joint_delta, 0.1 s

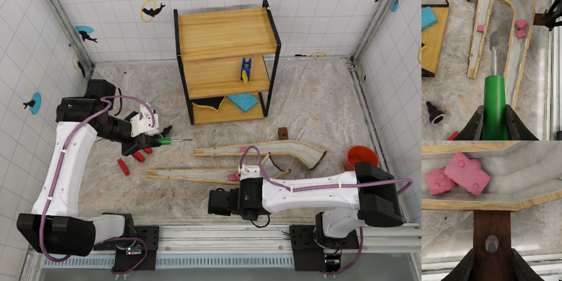R joints 84 86 59 -63 24 86, 99 -72 102, 42 -7 -90, -6 -100 4, 30. L joints -5 71 78 -83 40 72, 208 180 265, 13 -66 -74, -99 -16 -3, 18. Camera -179 5 951, 49 3 -87, 0 -100 -4

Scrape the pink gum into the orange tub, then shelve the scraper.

R467423512407562495486 L498502500500502481486
